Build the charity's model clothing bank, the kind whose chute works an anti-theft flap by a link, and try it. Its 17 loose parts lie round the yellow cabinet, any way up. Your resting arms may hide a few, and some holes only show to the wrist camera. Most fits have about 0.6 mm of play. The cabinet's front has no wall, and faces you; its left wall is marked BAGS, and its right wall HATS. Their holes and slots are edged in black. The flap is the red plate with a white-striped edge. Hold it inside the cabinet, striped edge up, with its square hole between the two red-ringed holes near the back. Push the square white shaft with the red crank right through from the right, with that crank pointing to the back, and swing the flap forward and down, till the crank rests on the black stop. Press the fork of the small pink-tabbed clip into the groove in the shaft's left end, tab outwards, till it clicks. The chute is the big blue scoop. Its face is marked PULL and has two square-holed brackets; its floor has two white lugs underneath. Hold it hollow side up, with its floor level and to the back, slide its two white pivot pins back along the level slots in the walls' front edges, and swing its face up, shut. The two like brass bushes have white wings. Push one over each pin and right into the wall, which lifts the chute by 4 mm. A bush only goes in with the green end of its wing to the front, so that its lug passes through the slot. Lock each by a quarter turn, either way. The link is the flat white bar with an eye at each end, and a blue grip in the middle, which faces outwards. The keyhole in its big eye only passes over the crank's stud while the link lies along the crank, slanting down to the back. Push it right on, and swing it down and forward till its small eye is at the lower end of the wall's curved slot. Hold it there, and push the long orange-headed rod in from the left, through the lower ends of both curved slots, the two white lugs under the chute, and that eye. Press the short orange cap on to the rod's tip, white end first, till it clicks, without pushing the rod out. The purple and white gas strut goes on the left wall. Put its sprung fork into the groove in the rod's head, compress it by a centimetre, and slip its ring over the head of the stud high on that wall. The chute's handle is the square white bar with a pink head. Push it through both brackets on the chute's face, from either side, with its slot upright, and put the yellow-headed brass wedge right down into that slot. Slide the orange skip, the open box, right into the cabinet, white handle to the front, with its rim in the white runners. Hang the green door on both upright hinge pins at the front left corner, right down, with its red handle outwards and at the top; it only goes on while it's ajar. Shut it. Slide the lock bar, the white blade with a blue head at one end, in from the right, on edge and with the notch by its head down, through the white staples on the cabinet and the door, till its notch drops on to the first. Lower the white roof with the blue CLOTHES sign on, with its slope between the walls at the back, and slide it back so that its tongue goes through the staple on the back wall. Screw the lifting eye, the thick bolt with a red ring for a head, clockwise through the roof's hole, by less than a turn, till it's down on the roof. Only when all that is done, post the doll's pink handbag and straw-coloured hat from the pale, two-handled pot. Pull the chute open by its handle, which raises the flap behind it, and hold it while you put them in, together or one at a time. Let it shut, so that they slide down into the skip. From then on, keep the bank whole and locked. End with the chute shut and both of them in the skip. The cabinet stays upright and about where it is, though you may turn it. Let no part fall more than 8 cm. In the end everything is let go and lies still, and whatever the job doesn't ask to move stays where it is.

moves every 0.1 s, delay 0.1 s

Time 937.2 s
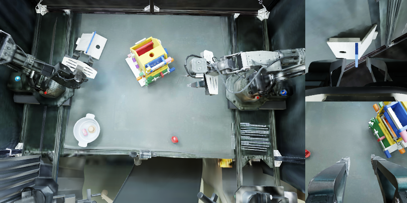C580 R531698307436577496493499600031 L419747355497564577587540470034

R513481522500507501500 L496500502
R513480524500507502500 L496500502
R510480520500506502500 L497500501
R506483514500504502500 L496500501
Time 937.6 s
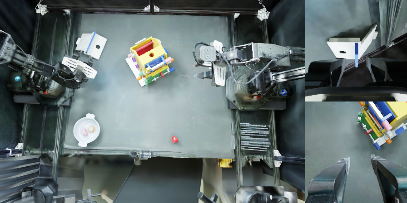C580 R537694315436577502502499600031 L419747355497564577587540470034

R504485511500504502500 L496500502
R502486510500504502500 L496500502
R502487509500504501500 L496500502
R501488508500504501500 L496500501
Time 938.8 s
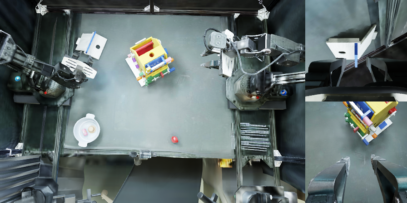C580 R542688323436576508512499599031 L418747355497563577586541470034

R496494501 L497500501
R496493501 L498500501
R496494501 L497499501
R497494501 L498500501
R496493501 L498500501
R496494501 L498500501
R496493500 L498499501
R496494500 L497499501
R496494501 L498500501
R496494501 L498500501
R496494501 L498500501
R496494500 L498500501
R496494501
R496494500
R496494500 L498500501
R497495501
R496494501
R496494500
R496494500
R496494501
R496494501
R496494500 L501501502
R496494500 L502502505
R496494501 L502503507
R496494501 L501502506
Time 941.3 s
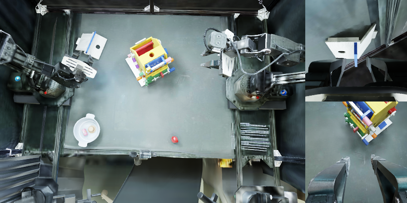C580 R542688323436576509512499599031 L419747356497563578586541470034

R496493501 L500502503
R496494500
R496494500
R496494500
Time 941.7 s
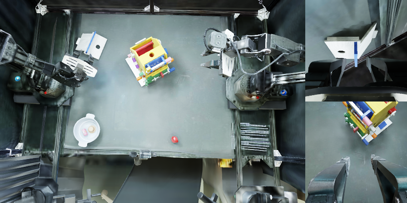C580 R542688323436576509512499599031 L419748357497563577586541470034

R496494501
R496494501
R496494501
R496494501
R497496501
R497497500
R498496500
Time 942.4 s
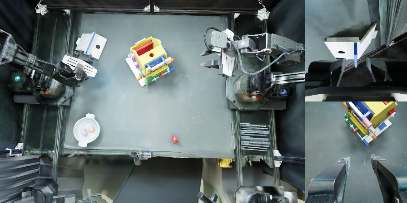C580 R542687323435575509512499599031 L419748357497563577586541470034

R498498500
R498499500
R499499500
R498499500
R498499500
R498498500
R498498500
R498498499
R498499500
hold
R498498500
R498499500
R498499500
hold
R498499501 L499505507
R499499500 L500510513
R498499499 L499512515
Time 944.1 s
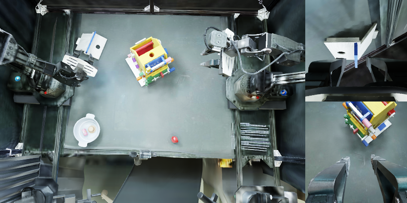C580 R541687323435575509513499599031 L419749359497563577586541470034

R498498500 L500508510
L500507508
L500506507
R498499500 L499506507
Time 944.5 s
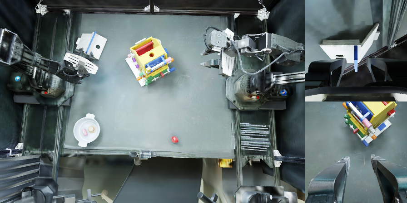C580 R541687323435575509513499599031 L419752362496563577586541470034

R498499500 L500505506
L500505506
L500505506
L500504506
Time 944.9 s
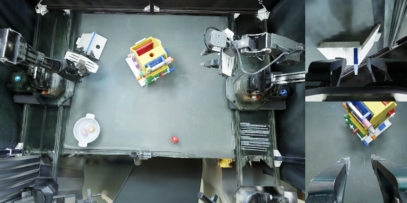C580 R541687323435575509513499599031 L419754365496563577586542470034

L500502504
hold
hold
hold
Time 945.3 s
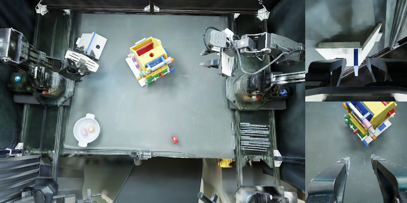C580 R541687323435576509513499599031 L419755366497563577586541470034

hold
hold
L500500500501499500466
L500499500501499499466
L500499499500500500480
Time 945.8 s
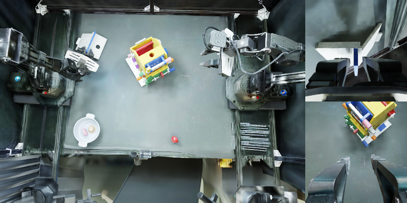C580 R541687323435575509513499599031 L419755366497563578586541470014

L500500499500501500494
L500500499500500500494
L500500499500500500494
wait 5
R493505490500496500500 L500494500
R485512481500491499500 L500489500
R474522466500487498500 L511482489497502501494
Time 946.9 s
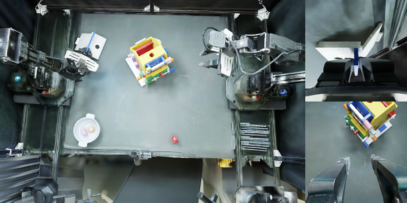C580 R539687322434575507511500599031 L418754366496563577586541471007

R468530458500485498500 L522479477494504502494
R466534453500485498500 L533477462493507504494
R466535452500486498500 L535476452493509507494
R467535453501487498500 L530476445496510512494
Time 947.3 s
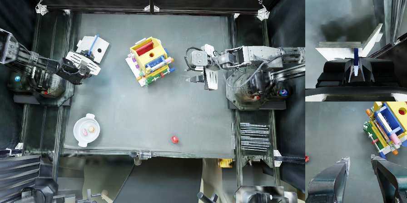C580 R527695308435576496494500600031 L424748357496568574582545463007

R467534453501487498500 L526475441499511514494
R467532453501487499500 L521476439503513515494
R465528453500487500500 L519476437506514515494
R465525454500486500500 L521478437509515511494
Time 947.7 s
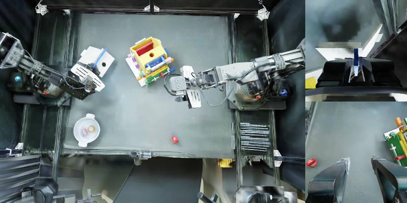C580 R514708292439578487480500598031 L432740337494566575566559453007

R467524454500485500500 L524480438510516506494
R472520462499487501500 L531486440509517497494
R477516469499489501500 L537491441506517491494
R484511480499493501500 L543496444501517485494
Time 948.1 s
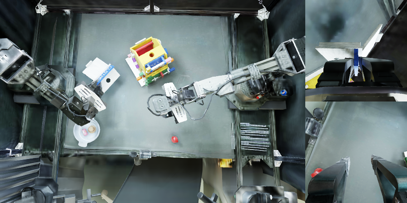C580 R503719278443579478465500594031 L440735316506557582553568449007

R489508487499497502500 L547498446496517481494
R493504491 L551500448490516479494
R494502492 L553501449486516478494
R497498494 L555498448482516478494
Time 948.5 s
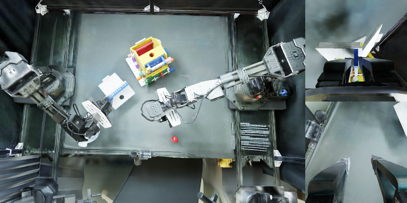C580 R498724275443579476462500592031 L456737299533557576555554436007

R500495495 L556496447480517479494
R501492496 L555493447478517480494
R501492496 L555489446476517481494
R501492497 L547487454478515484494
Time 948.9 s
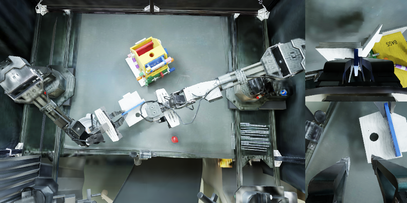C580 R497725275443579476462500592031 L473739281559562553550524417007

R501493497 L540484463481512487494
R502493496 L525484478488507491494
R502493496 L515485489494503495494
R502493496 L509487495497501496494
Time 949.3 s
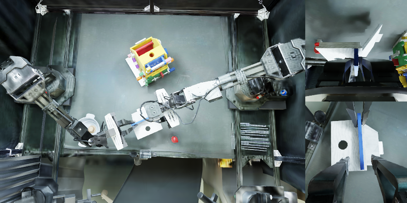C580 R497725275443579476462500592031 L483738270570563533540504408007

R501493497 L508488496497501497494
R502493496 L508487496497500497494
R502493496 L507488497498500497494
R501492496 L507487497498500497494
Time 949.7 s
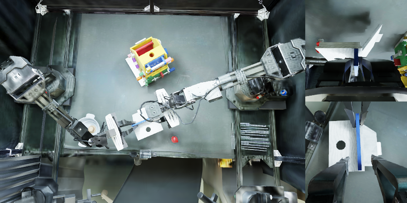C580 R497725274443579476462500592031 L483738270571563532539503408007

R502493497 L506488498498500497494
R501492496 L506488497498500497494
R502493496 L507488498498500497494
R501493496 L506488498498500497494
R502493497 L506488498498500497494
R502492497 L506488498498500497494
R502492496 L506489498498500497494
R501492496 L507488498498500497494
R502492496 L506488498498500497494
R502492496 L506488498498500497494
R501491496 L506489498498500497494
R502492496 L506488498498500497494
R502492496 L506488498498500497494
R502492496 L506488499498499497494
R502492496 L507489498498500497494
R502492496 L506489498498500497494
R502493496 L506489497498500497494
R502493497 L506489498498500497494
R501493497 L506489497498500497494
R501493497 L506488498497499497494
R497499496501498503500 L506488498497500497494
R492506494501499504500 L506489498498500497494
R489513493502499504500 L506488498498500497494
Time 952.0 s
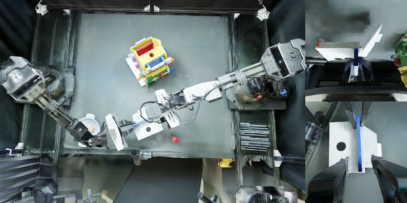C580 R496725274442578476461499592031 L484738270571562533539503408007

R489514493502499504500 L506488498498500497494
R493508495501499503500 L506488498498500497494
R494506495 L506488498498500497494
R494506495500499502500 L506489498498499497494
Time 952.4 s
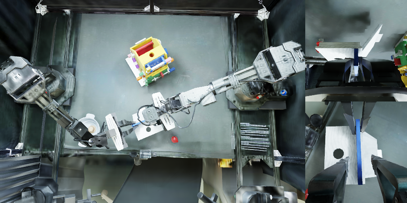C580 R493731273440577477461496592031 L484738270571562532539503408007

R494507495501499503500 L506489498498500497494
R494503494 L506488497497500497494
R495502494 L506489498497500497494
R496501495 L506488498498500497494
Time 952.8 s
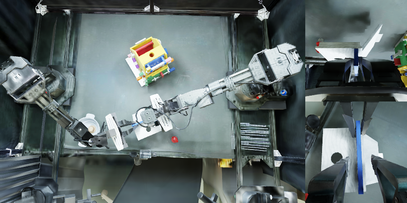C580 R490734272439576478461495592031 L484738270571562533539503408007

R496501496 L506488498498500497494
R495500496 L506488498498500497494
R495500496 L505488498498500497494
R497498497 L506488499498500497494
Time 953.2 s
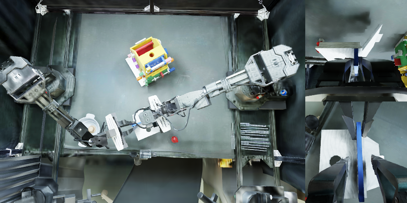C580 R489737271439576478460495592031 L484738269571562532539503408007

R499496497 L506488499498499497494
R500495497 L505488498498500497494
R500494498 L506488498498500497494
R501494498 L506488498498500497494
R501495498 L506488498498500497494
R501495498 L506488498498500497494
R501495498 L506488497498500497494
R500493498 L506488498498500497494
R500494498 L506488497497500497494
R500493498 L506488498498500497494
R501495497 L506488498498500497494
R501495498 L506488499498499497494
R501494498 L506487498497500497494
R501495498 L506488498497500497494
R500493498 L506488498498500497494
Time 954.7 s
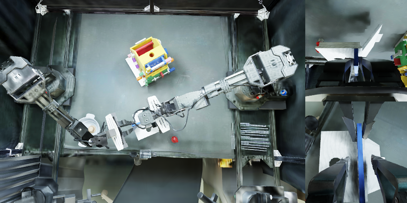C580 R488737271439576478460494592031 L484738270571562533539503408007

R501495497 L506488498498500497494
R501495498 L505488498498499497494
R501494497 L506488498498500497494
R501495498 L505488498498500497494
R501495498 L506489497498500497494
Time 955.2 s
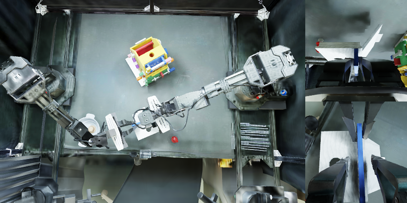C580 R488737271439576478460494592031 L484738270571562533539503408007

R501494498 L506489497498500497494
R501495498 L506489498498500498494
R501495498 L506488498497500497494
R501495498 L506488498497500497494
R501495498 L506488498497500497494
R501495498 L506487498498500497494
R501496499499500500500 L506487498498499497494
R500496500 L506488498498500497494
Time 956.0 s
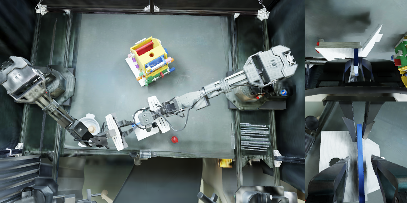C580 R488737271439576478460495592031 L484738269571562532539503408007

R500496499 L506487498498500497494
R500497500 L506487498498500497494
R501497500 L506487497498500497494
R501497500 L506488498498500497494
R500497501 L506488498498500497494
R500497501 L506488497497500497494
R501497500 L506488498498500497494
R500497501 L506488498498500497494
R500497501 L506487497498500497494
R501497500 L506488498498500497494
R500496501 L506487497498500497494
R500497501 L506488497498500497494
R500497501 L506487498498500497494
R500497501 L506488498498500497494
R500497501 L506488498497500497494
R500497501 L506488498497500497494
R501497500 L506488497498500497494
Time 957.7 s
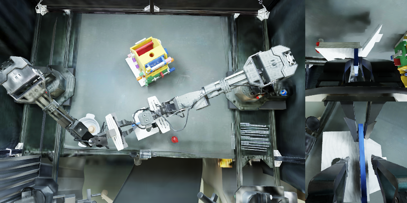C580 R488737270439576477460496592031 L484738270571562533539503408007

R500497501 L506487497498500497494
R500496501 L506487498498500497494
R501498500 L506488498497500497494
R500497501 L506487497498500497494
R500497501 L506487498498500497494
R500497501 L506487498498500497494
R500497501 L506488498497500497494
R500497501 L506488498497500497494
R501498500 L506488498498500497494
R501498500 L506487498498500497494
L506488498498500497494
R500498500500501500470 L506488498498500497494
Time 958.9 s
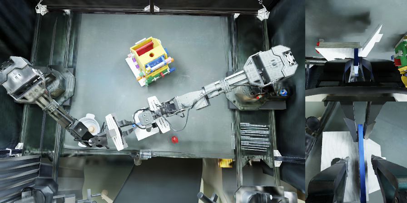C580 R488737270439576477460496592031 L484738269571563532539503408007

R500499501500501500470 L506487498498500497494
R500498500500500500483 L506487498498500497494
R501498499500500500494 L506487499498499497494
R501499499500500500494 L506487499498499497494
